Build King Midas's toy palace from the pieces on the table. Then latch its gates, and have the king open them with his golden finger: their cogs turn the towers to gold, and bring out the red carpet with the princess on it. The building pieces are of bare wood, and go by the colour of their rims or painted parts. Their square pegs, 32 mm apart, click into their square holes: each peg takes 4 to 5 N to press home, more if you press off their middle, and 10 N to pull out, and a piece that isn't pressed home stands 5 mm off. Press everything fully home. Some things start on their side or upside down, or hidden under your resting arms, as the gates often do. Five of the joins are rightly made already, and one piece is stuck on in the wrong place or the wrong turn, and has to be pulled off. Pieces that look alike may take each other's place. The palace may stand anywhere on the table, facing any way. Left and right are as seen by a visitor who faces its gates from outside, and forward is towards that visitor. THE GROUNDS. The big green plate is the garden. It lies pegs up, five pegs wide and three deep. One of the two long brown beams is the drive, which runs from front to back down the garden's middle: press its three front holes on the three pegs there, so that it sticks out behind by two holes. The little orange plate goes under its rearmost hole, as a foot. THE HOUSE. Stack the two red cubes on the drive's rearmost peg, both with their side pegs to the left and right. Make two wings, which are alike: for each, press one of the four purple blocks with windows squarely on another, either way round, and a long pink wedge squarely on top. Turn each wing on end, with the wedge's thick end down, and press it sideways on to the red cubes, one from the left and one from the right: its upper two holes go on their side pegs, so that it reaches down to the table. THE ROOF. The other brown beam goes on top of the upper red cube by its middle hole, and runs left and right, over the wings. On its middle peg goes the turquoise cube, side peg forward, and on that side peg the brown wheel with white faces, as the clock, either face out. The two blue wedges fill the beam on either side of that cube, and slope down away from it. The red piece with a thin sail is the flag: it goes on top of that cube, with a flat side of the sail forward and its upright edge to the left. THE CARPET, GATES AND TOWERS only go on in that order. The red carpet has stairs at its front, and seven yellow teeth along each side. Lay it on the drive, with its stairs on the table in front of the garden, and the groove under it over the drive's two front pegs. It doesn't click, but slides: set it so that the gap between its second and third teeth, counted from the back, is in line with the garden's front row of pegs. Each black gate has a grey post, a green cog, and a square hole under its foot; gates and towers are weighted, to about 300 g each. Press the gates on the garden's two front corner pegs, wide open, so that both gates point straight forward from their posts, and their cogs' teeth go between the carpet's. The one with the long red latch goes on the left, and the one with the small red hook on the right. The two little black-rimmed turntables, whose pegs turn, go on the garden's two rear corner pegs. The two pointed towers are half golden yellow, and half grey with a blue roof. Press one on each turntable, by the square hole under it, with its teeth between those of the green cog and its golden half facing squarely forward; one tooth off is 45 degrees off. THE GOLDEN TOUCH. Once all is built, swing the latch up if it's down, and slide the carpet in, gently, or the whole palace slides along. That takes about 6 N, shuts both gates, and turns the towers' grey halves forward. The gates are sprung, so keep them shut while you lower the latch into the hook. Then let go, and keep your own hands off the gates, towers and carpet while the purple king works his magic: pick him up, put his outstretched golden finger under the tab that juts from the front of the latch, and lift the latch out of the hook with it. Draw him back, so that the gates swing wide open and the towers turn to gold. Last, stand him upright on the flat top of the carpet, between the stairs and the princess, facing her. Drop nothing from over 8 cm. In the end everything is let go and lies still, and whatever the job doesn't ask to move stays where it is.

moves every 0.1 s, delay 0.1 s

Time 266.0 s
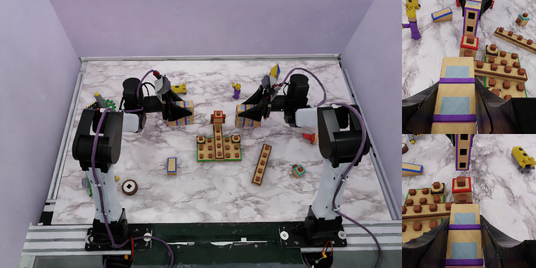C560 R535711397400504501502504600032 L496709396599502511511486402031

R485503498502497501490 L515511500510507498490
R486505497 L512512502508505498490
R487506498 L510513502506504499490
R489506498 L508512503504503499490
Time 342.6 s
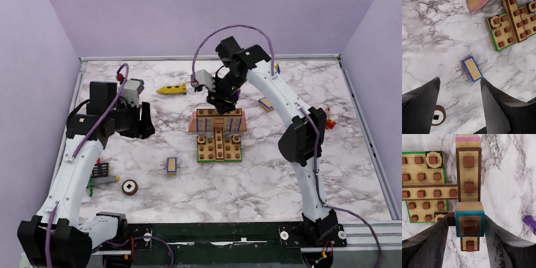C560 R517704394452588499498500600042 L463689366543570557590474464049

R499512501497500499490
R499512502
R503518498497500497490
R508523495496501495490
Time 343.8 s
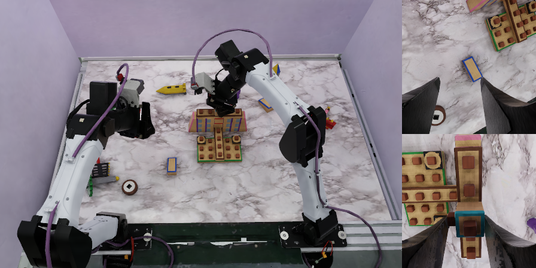C560 R517707394452588499499501600042 L463689366543570557590474464049

R515538489489500489490
R510526493493500492490
R505514497496500496490
R500503501500499499490
R499498502500499500490
R500493502500499500490
R500493501
R500493501
R500496501
R500499501
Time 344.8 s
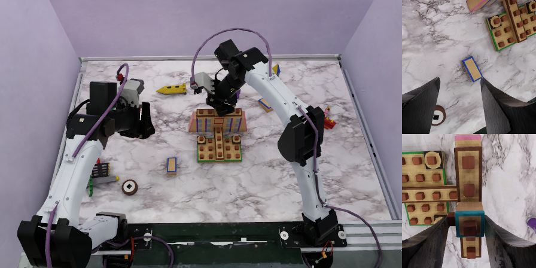C560 R517707394453588498499502600042 L463689366543570557590474464049

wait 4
R500499501501499500519
R500499501501500500519
R500499501501500501518
hold
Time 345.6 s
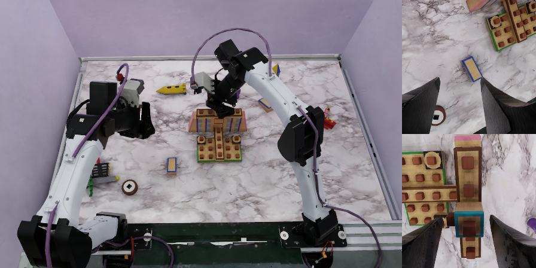C560 R517707394453588498499501600059 L463689366543570557590474464049

hold
R500495500
R500494500
R500486500
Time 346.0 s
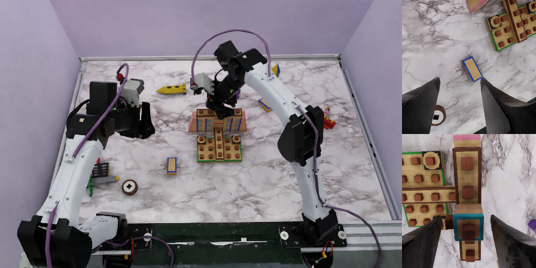C560 R517708394453588498499502600060 L463689366543570557590474464049

R500477501
R502468502
R505469500500502500500
R520481501497509499505
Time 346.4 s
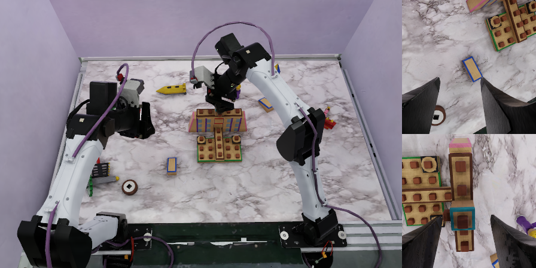C560 R515699397450586503499495600060 L463689366543570557590474464049

R533490504494516498505
R531496505494515498500
R537487511498519500500
R538480513501522502500
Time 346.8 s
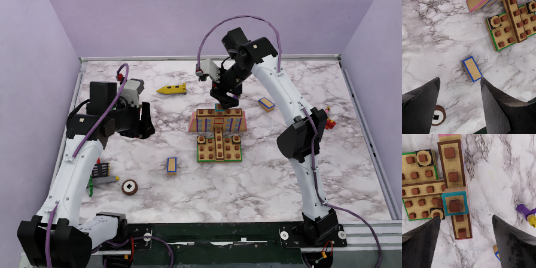C560 R521699399451587505509499600064 L463689366543570557590474464049

R541479516504525504500
R542476524507528506500
R542479529509529507500
R540483531509529508500
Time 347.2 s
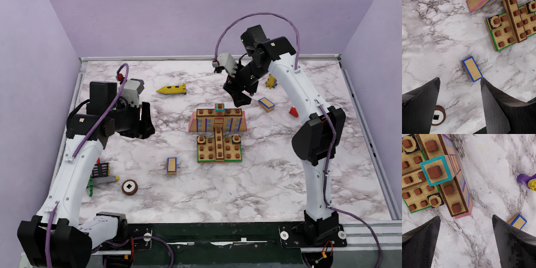C560 R534697402453587514531501595064 L463689366543570557590474464049

R539488531508528508500
R539488531508528508500
R540490533509528508500
R540493533510528508500
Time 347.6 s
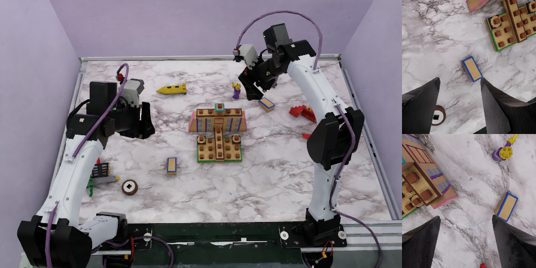C560 R547697408454584530555500584064 L463689366543570557590474464049

R528491525509521506500
R524498525509519506500
R522504525510518506500
R524510524509518506500
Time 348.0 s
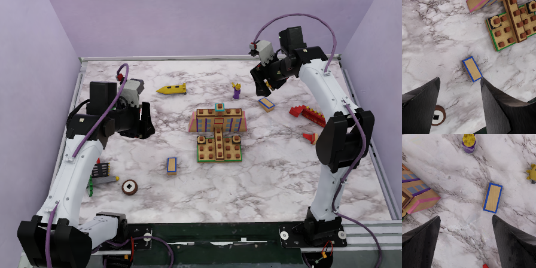C560 R556701414458581541571500571064 L463689366543570557590474464049

R527515524509518506500
R525516526511516506500
R522518524511515505500
R517517523511512504500
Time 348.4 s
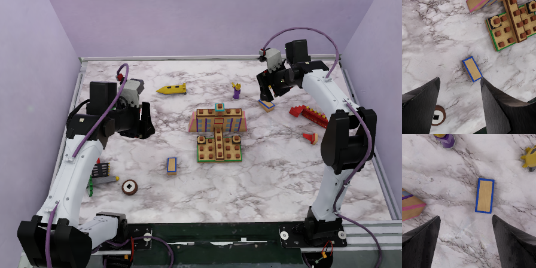C560 R563712416462579548580503559064 L463689366543570557590474464049

R512512523511510504500
R509508521511508503500
R507503518509506502500
R506504516507505501500
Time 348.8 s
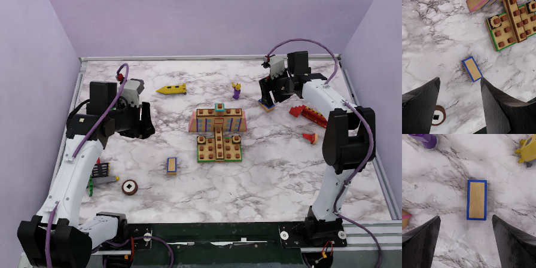C560 R566720419464576554585503553064 L463689366543570557590474464049

R505504515506504501500
R505508512505504501500
R506511509503503500500
R506510508502503500500
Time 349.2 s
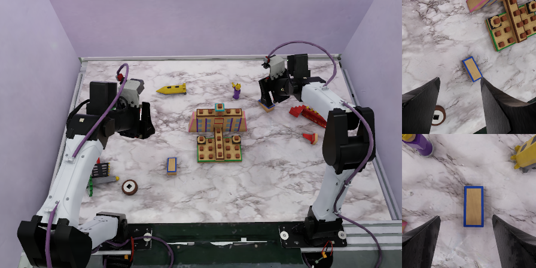C560 R566722420464573557585502552064 L463689366543570557590474464049

R505510509502503500500
R505512508501503500500
R505516507
R505516506
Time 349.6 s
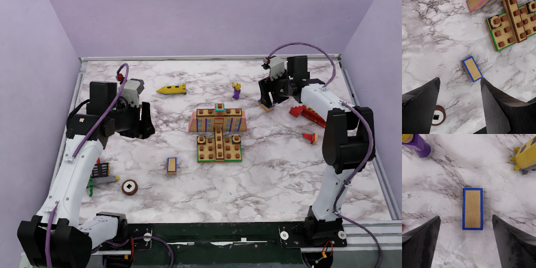C560 R566723421464572558585501552064 L463689366543570557590474464049

R505513506
R505509506
R505506506
R505506506
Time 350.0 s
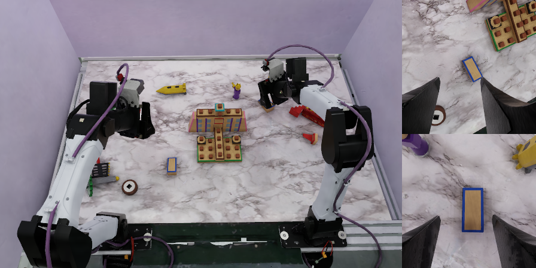C560 R566725421464573558585501552064 L463689366543570557590474464049

R505506505
R505506505
R505506505
R505506505
R505506505
R505506505
R505506504
R504504503
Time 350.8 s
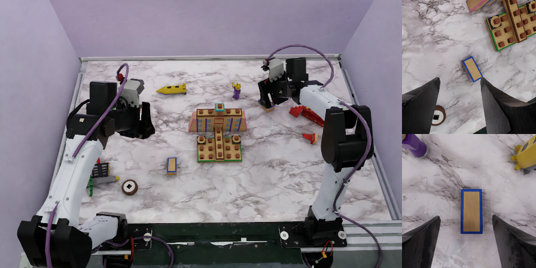C560 R566725422464573559586501551064 L463689366543570557590474464049

R503502502
hold
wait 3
R500507503
R500513505501500500500
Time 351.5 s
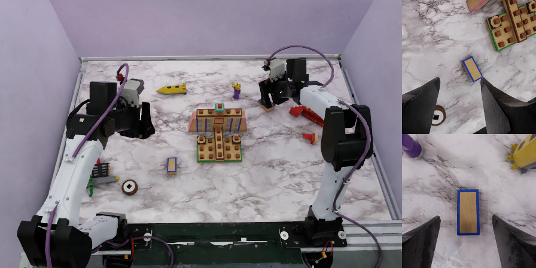C560 R567726423465573559587501550064 L463689366543570557590474464049

R500514505
R499513503
R499509503
R499506504
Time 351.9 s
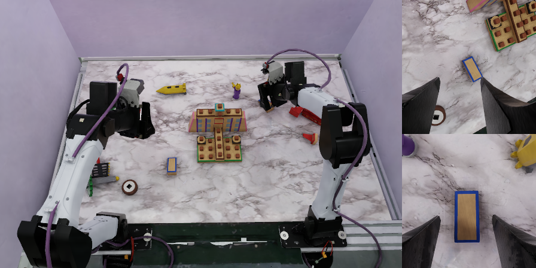C560 R567731423465573559587501550064 L463689366543570557590474464049

R499507504
R499508502
R499509501
R499508501
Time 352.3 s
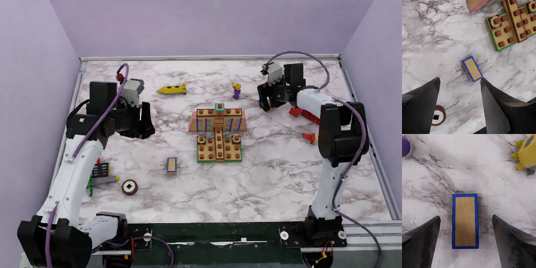C560 R567733424465572560587501550064 L463689366543570557590474464049

R498504502
R498502502
R499500501
hold
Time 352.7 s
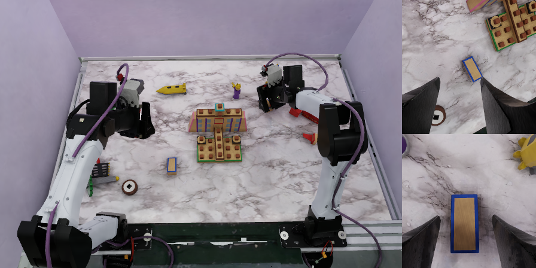C560 R567735424465572560587501550064 L463689366543570557590474464049

hold
hold
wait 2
R499500500500500500460
R499500499500500500460
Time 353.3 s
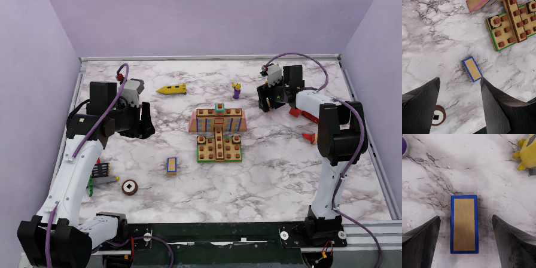C560 R567735425465572560587500550059 L463689366543570557590474464049

R499500499500500500460
R499500499500500500469
R499499500500500500469
R499500500500500500469
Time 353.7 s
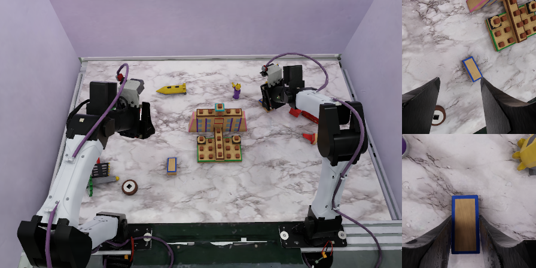C560 R567735425465572560587500550031 L463689366543570557590474464049

R499500499
R499500499
R499500499
R499500499
R499490500
R499480500
R496461497500498499490
R493441494500497499490
R488422487501494499490
R490427491503495500490
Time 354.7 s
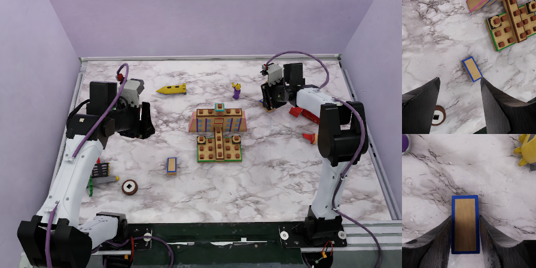C560 R567732423466575557587502549031 L463689366543570557590474464049

R484423484504492500490
R480427474502489499490
R477428463500487499490
R480440469500489500490
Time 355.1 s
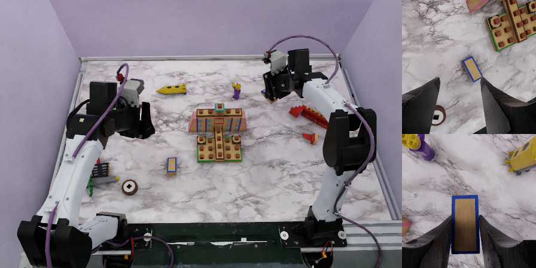C560 R565714420464574557585500552031 L463689366543570557590474464049

R479437464501487500490
R479436460501486500490
R472436450500482500490
R475445459501484501490
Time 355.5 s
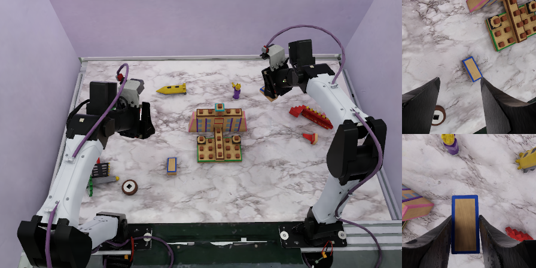C560 R560701412460575554580500559031 L463689366543570557590474464049

R472444456501482501490
R468457461501479501490
R460465462500475500490
R464473468500478501490
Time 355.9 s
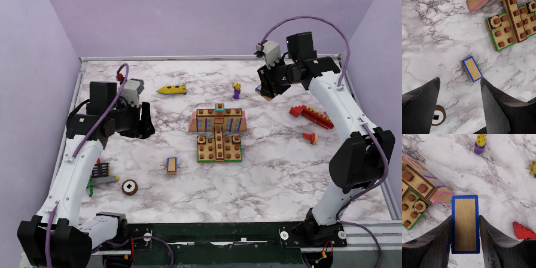C560 R553689403453575547571500570031 L463689366543570557590474464049

R462477471500477501490
R461483474500476501490
R467487478500479501490
R462492476499477502490
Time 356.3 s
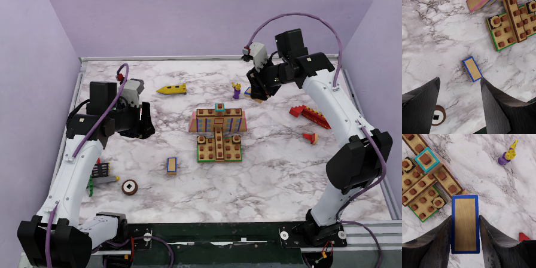C560 R542684397445574538557499582031 L463689366543570557590474464049

R461494472499476502490
R468492477499480502490
R461490478500478503490
R458490480500476503490
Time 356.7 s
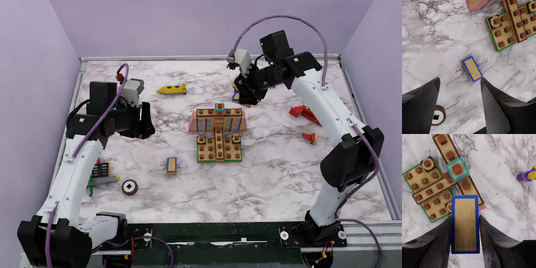C560 R533685392440575527541500591031 L463689366543570557590474464049

R463491484500479503490
R460496488499479503490
R460500493498481503490
R459499498499482503490
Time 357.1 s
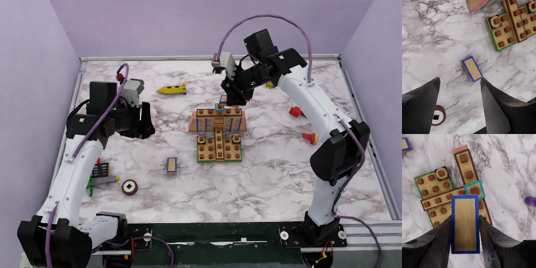C560 R522686391435574517525500597031 L463689366543570557590474464049

R457505500498482503490
R458508499498483503490
R463507498498485503490
R468508494498486503490
